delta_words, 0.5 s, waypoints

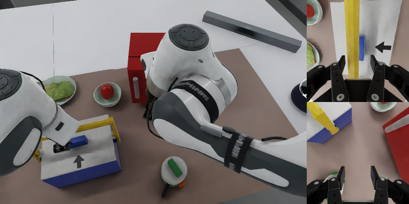R -6 547 335, -20 97 16, 36 -8 93, 50. L -275 587 260, -7 98 18, 27 19 -94, 57. Camera 834, 0 83 55, 100 0 0

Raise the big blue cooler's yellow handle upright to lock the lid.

R right 0 tipaway 0 close 1 L right 3 up 6 away 9 tipaway 2 cw 1 tipright 1 close 1
